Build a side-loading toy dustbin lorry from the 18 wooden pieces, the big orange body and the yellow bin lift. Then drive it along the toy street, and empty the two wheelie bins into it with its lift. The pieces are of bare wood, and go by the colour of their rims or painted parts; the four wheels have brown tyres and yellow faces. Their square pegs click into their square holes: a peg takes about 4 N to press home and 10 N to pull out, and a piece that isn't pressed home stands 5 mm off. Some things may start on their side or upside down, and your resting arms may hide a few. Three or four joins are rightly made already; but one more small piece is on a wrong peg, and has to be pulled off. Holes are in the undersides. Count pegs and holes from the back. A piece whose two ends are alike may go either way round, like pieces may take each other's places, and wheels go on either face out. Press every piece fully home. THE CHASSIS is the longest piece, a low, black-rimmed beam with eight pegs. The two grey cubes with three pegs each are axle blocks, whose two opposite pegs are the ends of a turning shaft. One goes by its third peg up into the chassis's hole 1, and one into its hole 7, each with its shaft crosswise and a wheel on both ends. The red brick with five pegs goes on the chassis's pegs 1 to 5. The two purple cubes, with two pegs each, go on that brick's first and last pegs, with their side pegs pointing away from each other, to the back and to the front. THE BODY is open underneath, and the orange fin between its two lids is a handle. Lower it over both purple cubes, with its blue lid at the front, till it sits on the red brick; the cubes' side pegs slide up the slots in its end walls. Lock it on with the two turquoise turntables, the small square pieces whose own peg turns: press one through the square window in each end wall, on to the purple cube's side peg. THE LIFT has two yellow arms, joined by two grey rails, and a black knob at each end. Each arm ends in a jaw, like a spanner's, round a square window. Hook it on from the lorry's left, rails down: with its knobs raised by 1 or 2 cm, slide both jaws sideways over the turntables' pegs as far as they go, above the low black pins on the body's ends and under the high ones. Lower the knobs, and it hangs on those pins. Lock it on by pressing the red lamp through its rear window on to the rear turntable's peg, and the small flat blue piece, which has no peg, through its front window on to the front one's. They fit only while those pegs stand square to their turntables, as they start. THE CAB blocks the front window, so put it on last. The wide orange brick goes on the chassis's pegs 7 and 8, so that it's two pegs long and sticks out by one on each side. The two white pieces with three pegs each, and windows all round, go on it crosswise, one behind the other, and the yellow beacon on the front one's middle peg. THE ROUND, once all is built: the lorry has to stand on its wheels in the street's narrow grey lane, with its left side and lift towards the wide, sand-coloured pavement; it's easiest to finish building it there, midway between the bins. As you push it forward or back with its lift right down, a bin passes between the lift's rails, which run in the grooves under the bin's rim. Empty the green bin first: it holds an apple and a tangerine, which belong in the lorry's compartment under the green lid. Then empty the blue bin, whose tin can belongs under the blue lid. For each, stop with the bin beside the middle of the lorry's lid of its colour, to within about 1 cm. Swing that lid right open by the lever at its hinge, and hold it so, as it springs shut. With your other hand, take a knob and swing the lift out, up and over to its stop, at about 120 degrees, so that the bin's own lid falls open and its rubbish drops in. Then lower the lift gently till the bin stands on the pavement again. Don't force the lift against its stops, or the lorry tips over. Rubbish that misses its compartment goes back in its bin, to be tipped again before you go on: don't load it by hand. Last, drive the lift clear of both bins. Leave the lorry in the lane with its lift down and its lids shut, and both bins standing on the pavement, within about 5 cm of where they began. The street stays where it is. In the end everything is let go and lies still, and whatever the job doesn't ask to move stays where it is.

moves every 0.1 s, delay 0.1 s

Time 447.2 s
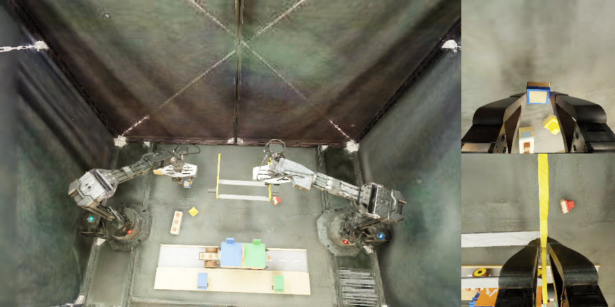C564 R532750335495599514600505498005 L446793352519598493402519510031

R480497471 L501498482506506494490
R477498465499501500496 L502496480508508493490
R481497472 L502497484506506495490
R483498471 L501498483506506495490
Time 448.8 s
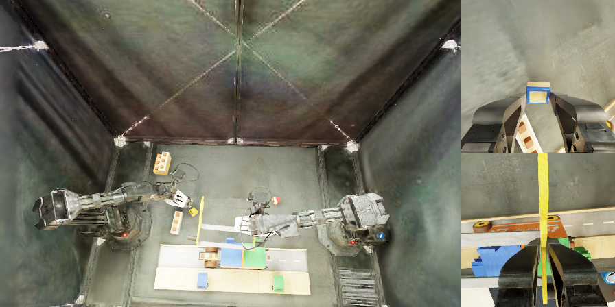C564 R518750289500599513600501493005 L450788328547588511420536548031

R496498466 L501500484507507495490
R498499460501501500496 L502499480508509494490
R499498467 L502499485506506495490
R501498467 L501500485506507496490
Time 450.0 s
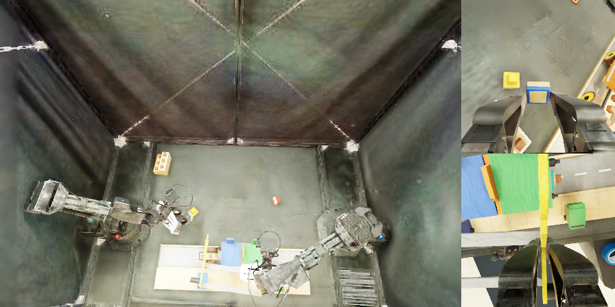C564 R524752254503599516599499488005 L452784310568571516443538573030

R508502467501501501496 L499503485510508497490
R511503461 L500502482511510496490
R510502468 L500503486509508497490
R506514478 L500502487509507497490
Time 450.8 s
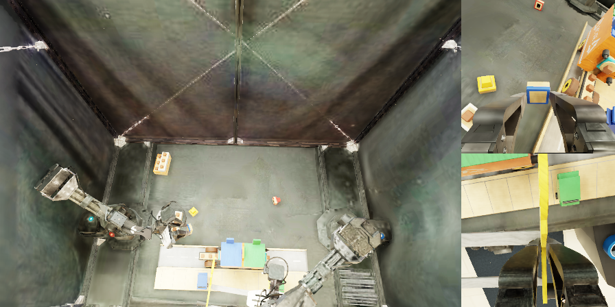C564 R529763238502598518599500486005 L454781298580558514462531587030

R501535498 L502499482511509493490
R500533499 L501500481511509494490
R501531499 L503498476512510492490
R500532499 L505495473514511490490
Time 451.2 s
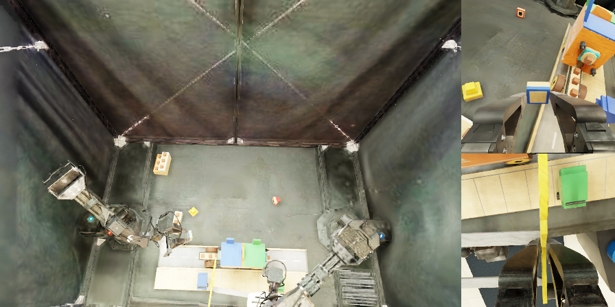C564 R529774238502598518599500487005 L455780291586549512473525593030

R500531499 L504494469515513489490
R500528499 L505493470514512489490
R500519501 L505494478510508491490
R500510501 L505495481507507493490
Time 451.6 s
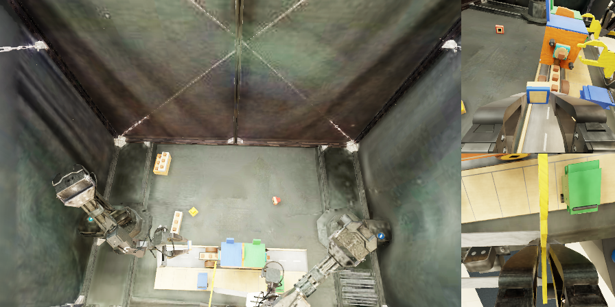C564 R529783237502598518599500487005 L455778280593538505489513599030

R500503501 L504496484507506494490
L503496485507506494490
L503496486505505494490
L503497489504504495490
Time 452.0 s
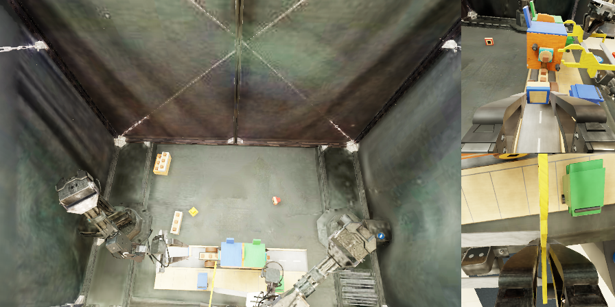C564 R529784238502598518599500487005 L456777275595531501497506600030

L503498492504503496490
L502498491504503496490
L502496490503503496490
L502498492503503497490
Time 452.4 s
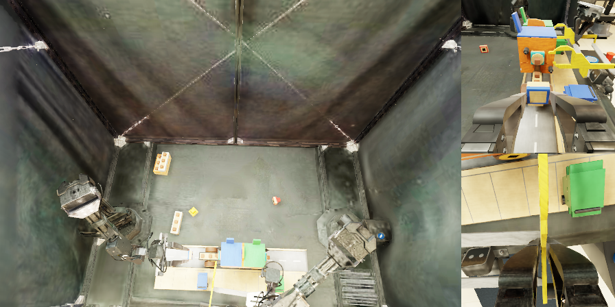C564 R529784238502598518599500487005 L457776272596528498502502600030

L502498494502502497490
L501499498
L501499498
hold
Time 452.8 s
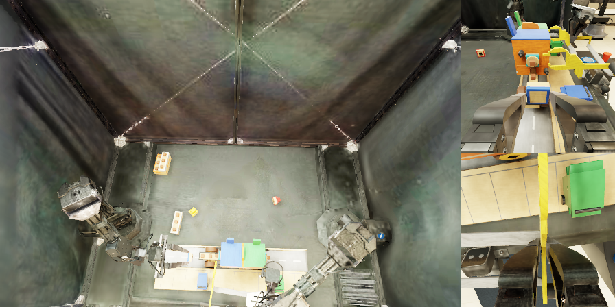C564 R529784238502598518599500487005 L457776271596526496503501600030

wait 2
R499502502501500499496
R499503505
R498502507
R498501508
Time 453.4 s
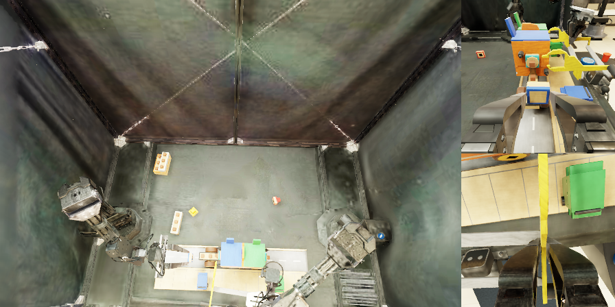C564 R529785238503598519599500487005 L457776271597526497503500600030

R498498509
R498497509
R499497508
R498494509
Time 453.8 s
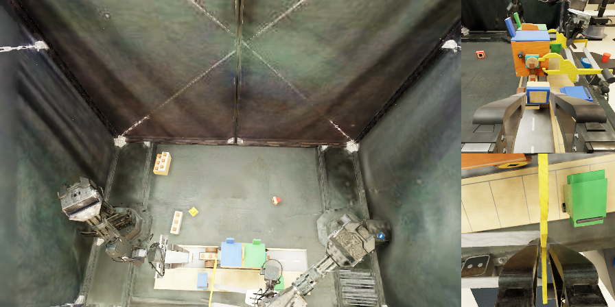C564 R529787241504598520599499486005 L457776271597525497503500600030

R498494507
R499493508
R498493508
R498494509
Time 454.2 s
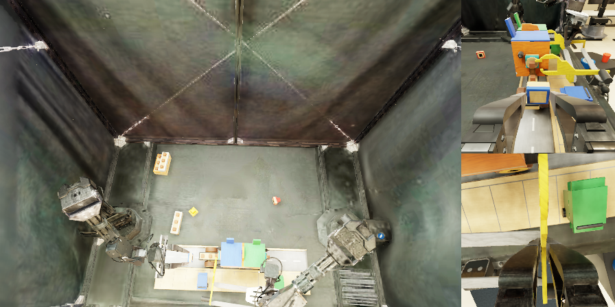C564 R529787242504598520599499487005 L457776271597525497503500600030

R500493506
R502494502
R504494501
R504494501498499502496
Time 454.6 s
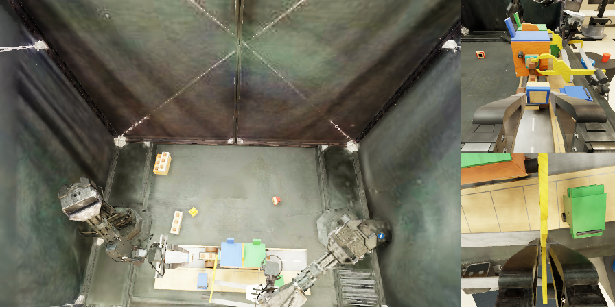C564 R530787244504598520599499487005 L457776271597525496504500600030

R505494502498497501496
R505495503499496501496
R505495504499496501496
R504495505499495502496
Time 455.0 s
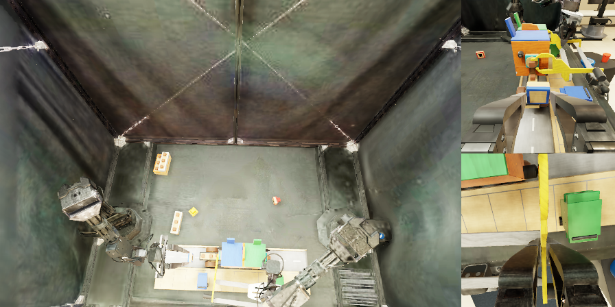C564 R531787245503598520599499490005 L457776271597525496504500600030

R504496506499495501496
R503496507499496501496
R502495507499497501496
R501496508499497501496
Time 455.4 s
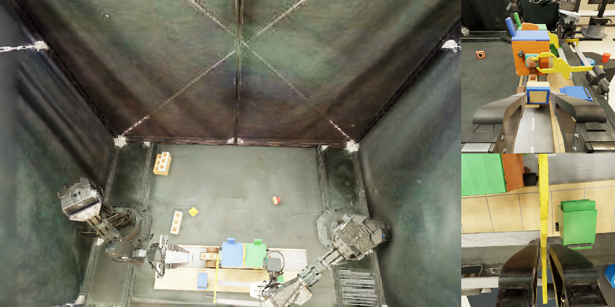C564 R533787247502598520600500494005 L457776271597525496504500600030

R500495509499497502496
R499496508
R499496506
R499496504
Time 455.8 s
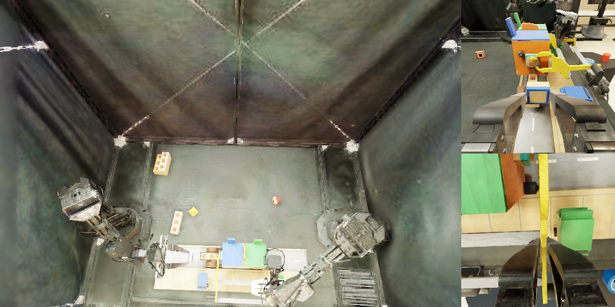C564 R533787249500598519600500496005 L457776271597525496504500600030

R499496502
R498496502
R498495502
R498495502
R498495502
R498495502
R498496503
R499497502
R497496502
R498496503
R499496502
R498496502
R498496502
R498495502
R498496502
R498496502
R497496502
R499496502
R498496502
R498497503
R498496502
R499496502
R499496502
R499496505
R498496508
R498497510
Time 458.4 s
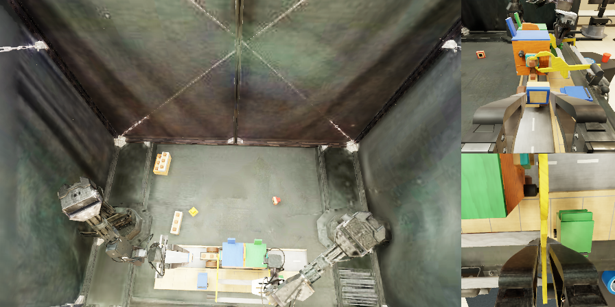C564 R533787250500598519600500497005 L457776271597525497503501600030

R498497510
R499497509
R499498509
R499499509
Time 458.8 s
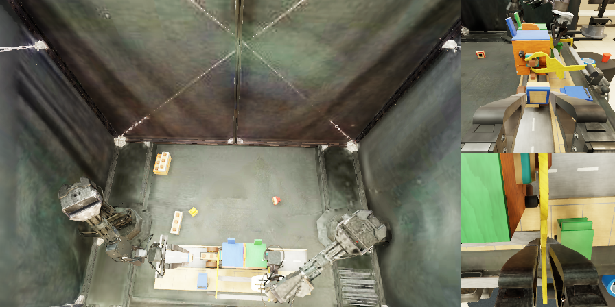C564 R533788253500598519600501497005 L457776271597525497503501600030

R498499509
R499500510
R499500511
R499500511
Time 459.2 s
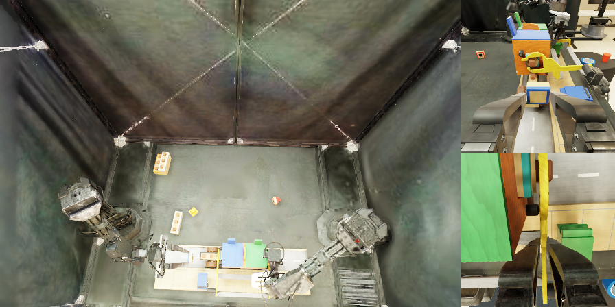C564 R533788255500598519600501497005 L457776271597525497503501600030

R499501510
R497501509500502499496
R495501509501504500496
R496500506501505500496
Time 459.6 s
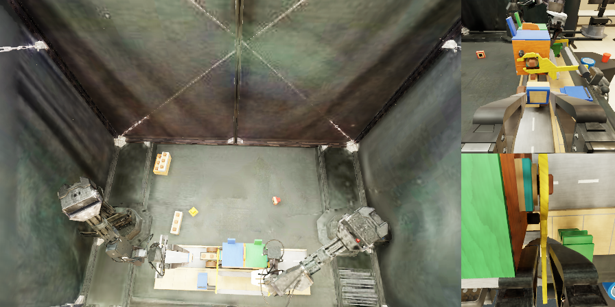C564 R533788257500598519600501496005 L457776271597525497503501600030

R496501504500505500496
R496501504503505500496
R496501504505504500496
R497501504507503499496
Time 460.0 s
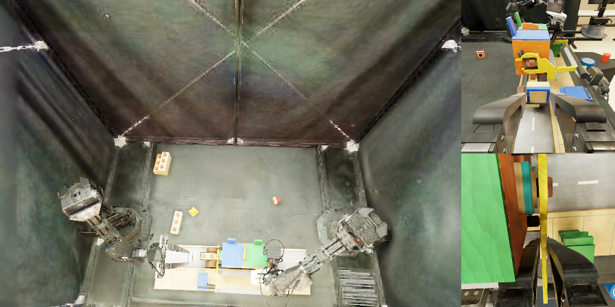C564 R533788257500598521600501494005 L457776271597525497503501600030

R497501504508503499496
R497501504508502500496
R498501503507501500496
R499501504505500500496
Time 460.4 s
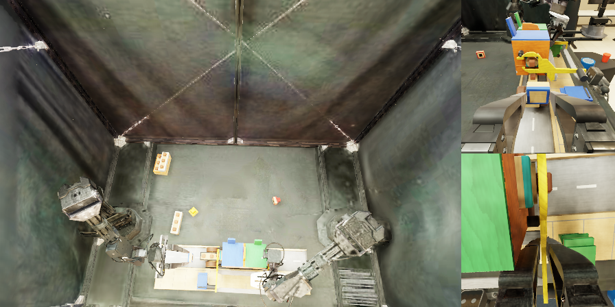C564 R533789257501595530600501494005 L457776271597525497503501600030

R500499503503499500496
R500499503
R500499502
R500500502
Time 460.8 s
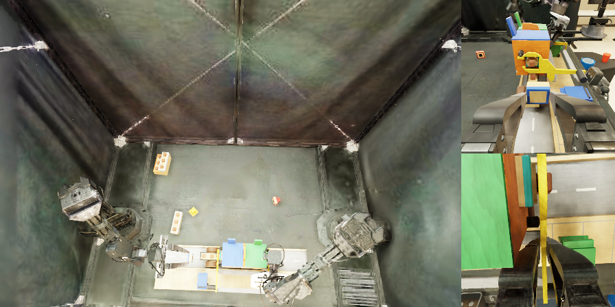C564 R533789257501595532600501495005 L457776271597525497503501600030

R500500503
R499500503
R499499503
R500500503
R500499502
R500500502
R500500502
R499499502
R500500503
R500500502
R499499502
hold
R500500503
R499499502
R500499502
R500500502
R499499503
R500500502
R500499502
R499499502
R500499502
R499499503
R499499500 L508502502500497499490
R498498498500500499496 L516505504500495497490
R499499497500500499514 L528507506499492494490
R498499499500500500510 L536508506499491491490
R498499498499500500506 L536506503499493492490
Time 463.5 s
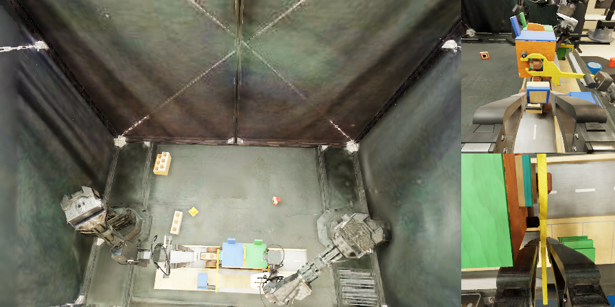C564 R533789257502595532600500495014 L465778272598520504495502600030

R498498498 L533503502500495494490
R498499498 L528501500500497497490
R498498499 L524500499
R497487495 L515500500
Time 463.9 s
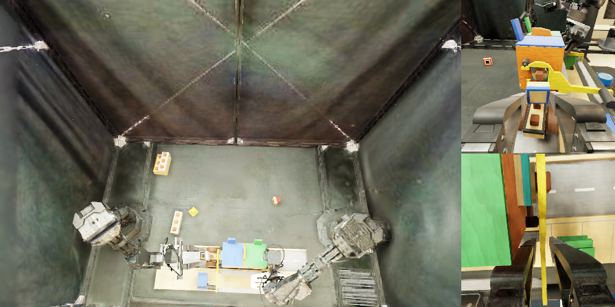C564 R533789257502595532600500495014 L475779273598515508491502600030

R497476493 L508500500
R497464492 L503500499
R498457491
R498453493498499502511 L502499500
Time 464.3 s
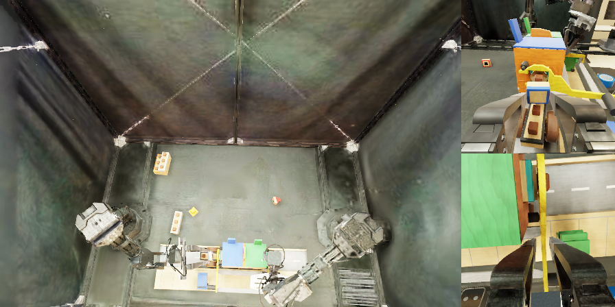C564 R533781256503594533600499494014 L476780273598515508491502600030

R498451497498499502510
R497453500498499502506 L502499500
R491457505496499502506
R483458511493499502506
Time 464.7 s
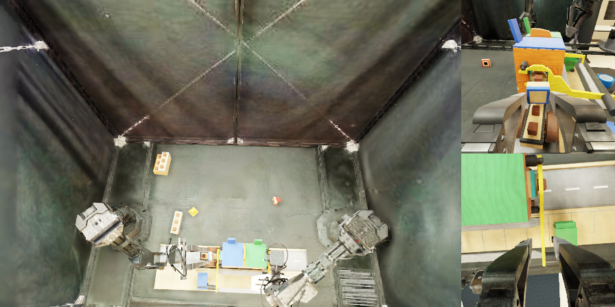C564 R532767255502595532600499495026 L476780273598515508491502600030

R479460515492500502500
R474468520490500502500
R471476522489500502500
R468479524488500502500
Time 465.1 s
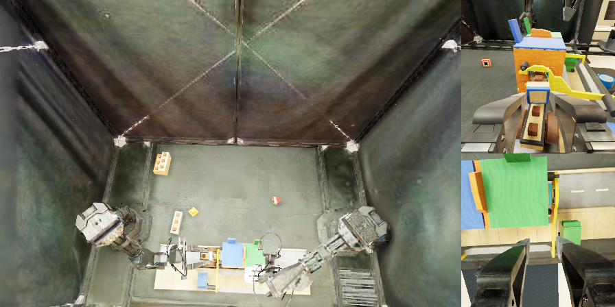C564 R524758262502598522600498496029 L477779273598515509491502600030

R467480525487500503500
R467483524488500502500
R469486522489500501500
R474496518491499501500
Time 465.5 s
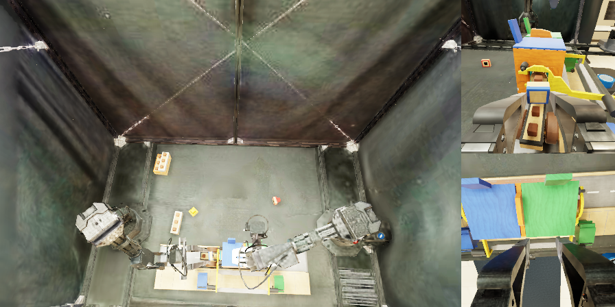C564 R514753271501600508600499496029 L477779273598515509491502600030

R481507515492500501500
R487514508495500502500
R494519503497500502500
R499514500
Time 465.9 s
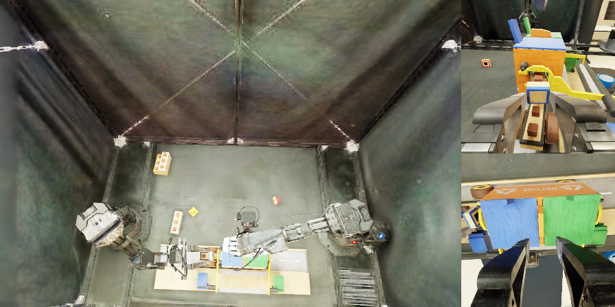C564 R509757275500600502600500495029 L477779273598515509491502600030

R500513500
R500511499
R499511500
R500509500
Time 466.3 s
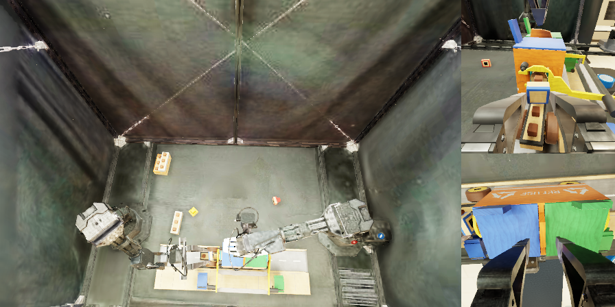C564 R509762275500600501600500495029 L477779273598515509491502600030

R499507500
R499506500
R500507500500499499500
R500507499
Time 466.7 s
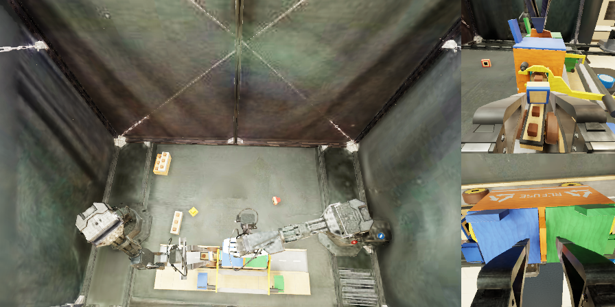C564 R509765275500600501600500495029 L477779273598515509491502600030

R499506500
R500504500
R500503500
R500501500500498500471
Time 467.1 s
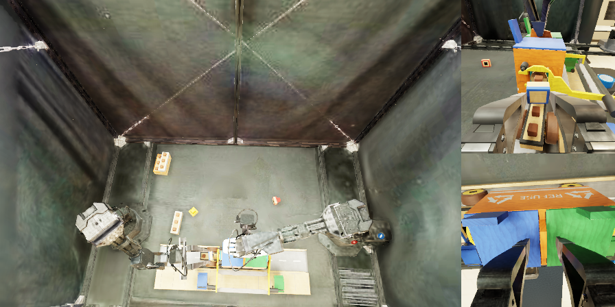C564 R509766275501600502600499495029 L477779273598515509491502600030

R499499499499499501471
R499500500499499501485
R500500500500499500494
R500500500500499500494
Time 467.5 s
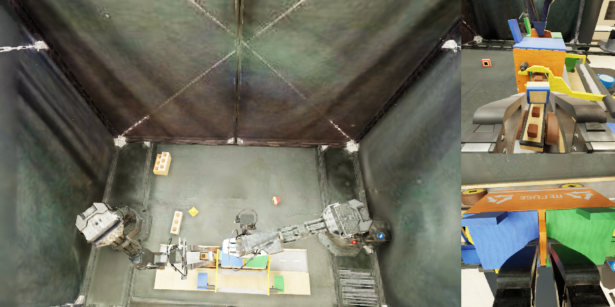C564 R509766275500600501600500496007 L477779273598515509491502600030

R501500501500499500494
hold
hold
hold
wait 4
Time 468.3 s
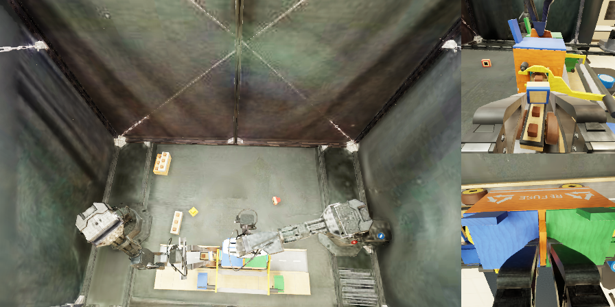C564 R509766275500600501600500496007 L477779273598515509491502600030

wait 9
L502499498500501499490
L505500497499502499490
L506501498
L508500501
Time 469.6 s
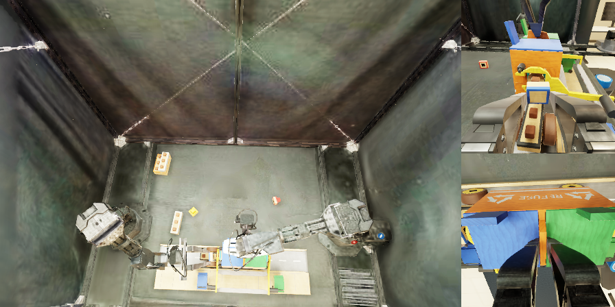C564 R509766275500600501600500496007 L478779271599514506493502600030

R499500500 L507500501
R497501503 L506502501
R498502501 L505497503500499499490
R498502502 L505492502499499498490
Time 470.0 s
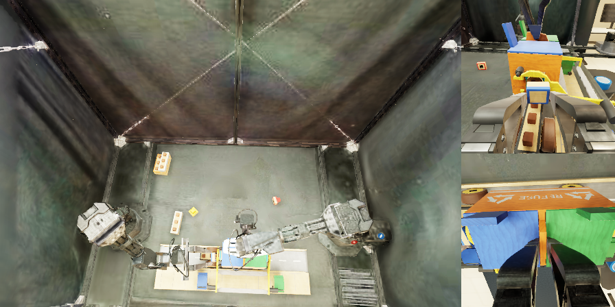C564 R509766275500600501600500497007 L479778271599513506493503600030

R497502501 L503494503
R497502501 L503491504
R498501499 L502491507500498498490
R498502498 L502491509500497498490
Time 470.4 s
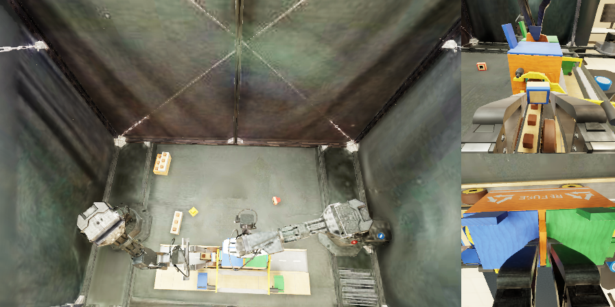C564 R509766275500600501600500497007 L480778271599513506493503600030

R498502498 L502492509499497499490
R497501498 L502494509
R498503498 L503495512499497499490
R498502497 L503496515499496499490
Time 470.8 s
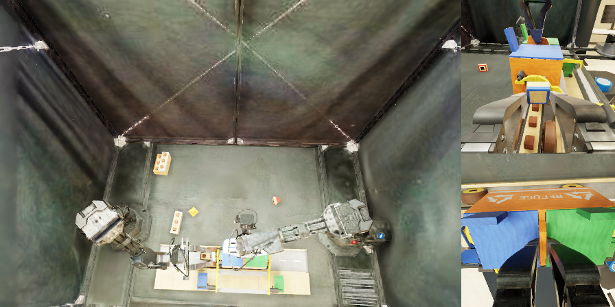C564 R509766275501600501600499497007 L480777272599513507493503600030

R497502497 L503497514500496499490
R498503498 L503496514499496499490
R498502497 L502499515499496500490
R497501497499500501494 L502503518500495501490
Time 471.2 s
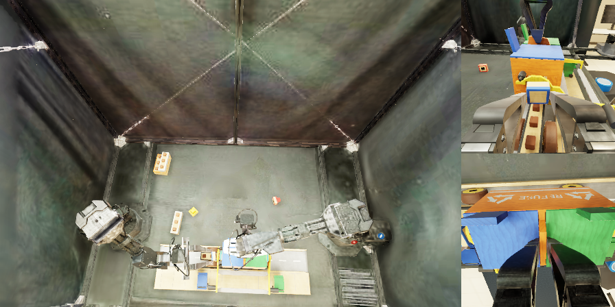C564 R509766275501600501600499497007 L480777272599513507493503600030

R497501496 L502503518500495500490
R497501497 L502500516500496500490
R497500496 L502502515500496500490
R496499496 L502505516500496501490
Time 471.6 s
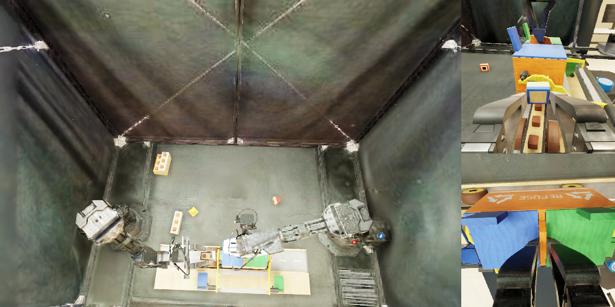C564 R509766275501600501600499497007 L480777273599513507492503600030

R496499497 L502504515500496501490
R496498496 L502503514500496501490
R496499497 L503502513500496500490
R497499497 L505500511499496499490
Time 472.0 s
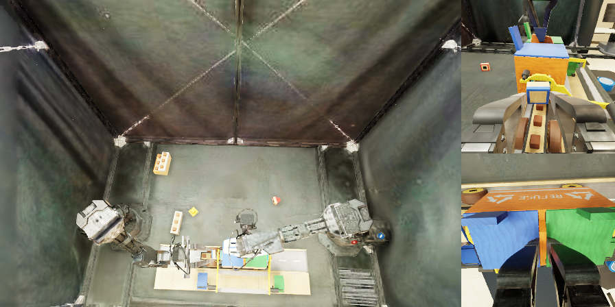C564 R509766275501600501600499497007 L480777274599514508492503600030

R496500496 L505500512499496500490
R496500496 L504500510499497500490
R496500499500501502494 L504499507500502503490
R495499502 L503498501501507507490
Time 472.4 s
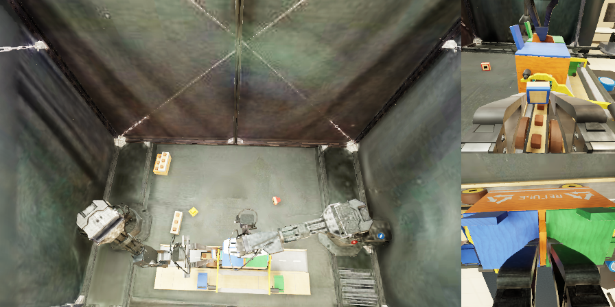C564 R509766275501600501600499497007 L480778274599515507493503600030

R495499502 L502498501501511506490
R495499502 L501498501500513504490
R495498503 L501497499500506505490
R494498503 L502495498500498506490
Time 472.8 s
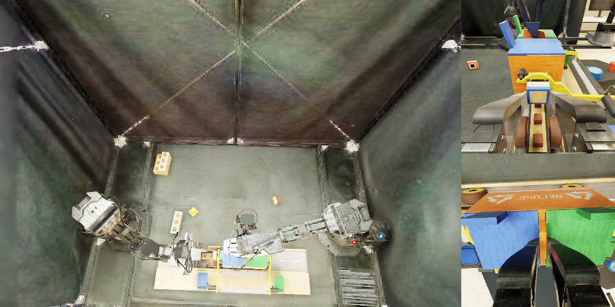C564 R509766275501600501600499497007 L480778273597523495505501600030

R495498502 L503495496499494506490
R495499502 L502498500498496502490
R495498503 L502499501498501499490
R495498502 L501501504499502497490
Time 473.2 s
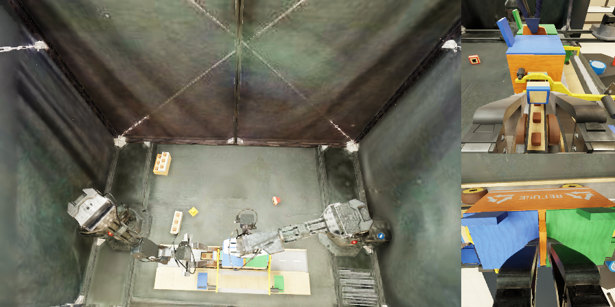C564 R509766275501600501600499497007 L480778273596527498502502600030

R495498501 L501501504
R495498502 L501502504
R495498502 L501500504
R495498502 L501501504
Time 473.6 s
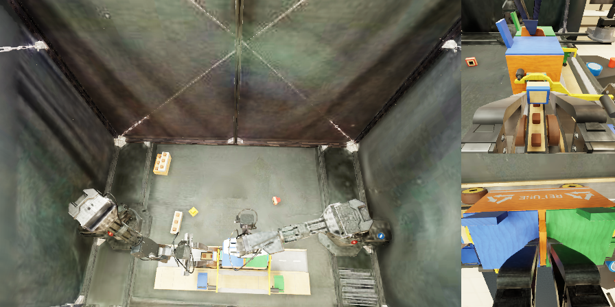C564 R509766275501600501600499497007 L480778273597526496504502600030

R496499501 L502501504
R495498502 L501500503
R494497502 L501502505
R495498502 L502501505
R496498502 L501500501499498497490
R496498501 L500498497498496494490
R495497499 L501498500499495496490
R496497497 L501498503499494499490
